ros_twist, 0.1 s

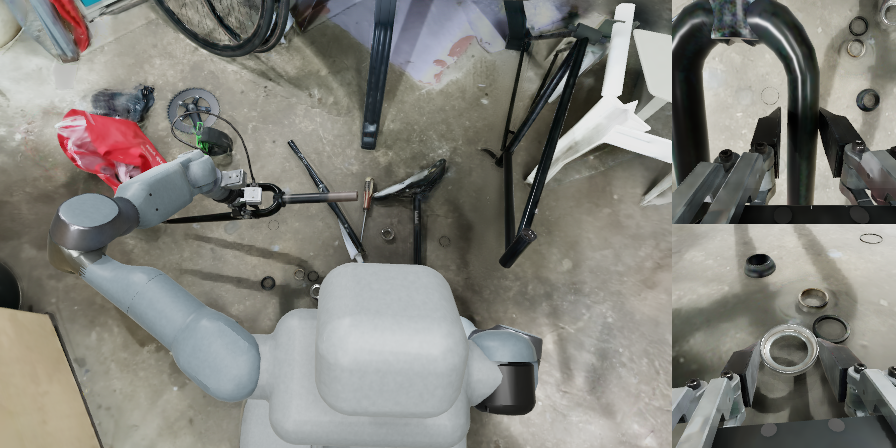R 249 113 29, 29 79 -53, 93 -36 -2, 46. L 439 292 228, -1 -35 -94, -100 -5 2, 27. Camera -19 53 1531, 31 1 -95, 3 -100 0

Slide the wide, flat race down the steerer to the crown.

right_twist: {linear: {x: 0.062, y: -0.062, z: 0.111}, angular: {x: 0.39, y: 0.23, z: -0.30}}
right_gripper: {position: 0.000}
left_twist: {linear: {x: 0.000, y: 0.000, z: 0.000}, angular: {x: 0.00, y: 0.00, z: 0.00}}
left_gripper: {position: 0.000}
